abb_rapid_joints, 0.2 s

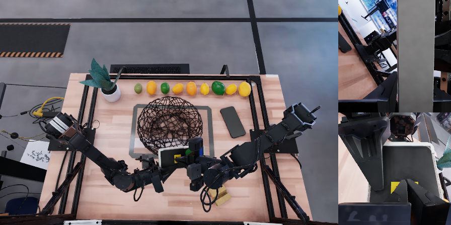R joints 34 98 85 -28 43 -7, -154 -18 280, 26 83 -49, 84 5 54, 0. L joints -37 109 60 50 -58 -56, -175 -2 248, 35 -94 1, -52 -19 83, 13. Camera -308 14 1038, 41 1 -91, 1 -100 0
T_ROB_R: MoveAbsJ [33.8,98.4,85.0,-28.4,42.8,-6.9], vmax, fine, tool0;
T_ROB_R: g_MoveTo 0.0;
T_ROB_L: MoveAbsJ [-37.2,109.2,60.3,49.7,-58.0,-56.1], vmax, fine, tool0;
T_ROB_L: g_MoveTo 12.9;

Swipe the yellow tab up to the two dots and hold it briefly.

T_ROB_R: MoveAbsJ [34.2,97.7,84.2,-28.9,43.3,-6.2], vmax, fine, tool0;
T_ROB_L: MoveAbsJ [-37.2,108.8,60.2,49.7,-57.5,-55.7], vmax, fine, tool0;
T_ROB_L: g_MoveTo 0.0;
